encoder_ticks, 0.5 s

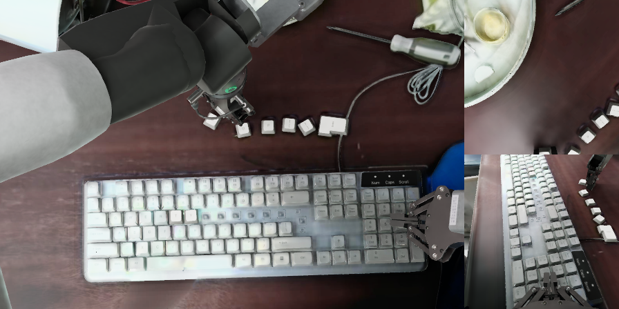R joints -22 48 -9 -106 9 3 55, 274 -131 34, 16 78 -60, 98 -19 1, 0. L joints -86 18 121 -76 -114 55 15, 433 84 13, 0 -1 -100, -73 -69 1, 15. Camera 165 80 985, 21 -1 -98, -3 -100 0
1800,2595,1945,837,2156,2083,2677,0,1069,2250,3429,1186,756,2676,2216,15

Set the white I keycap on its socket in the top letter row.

1799,2596,1943,839,2154,2087,2676,0,1048,2262,3426,1160,739,2687,2230,9
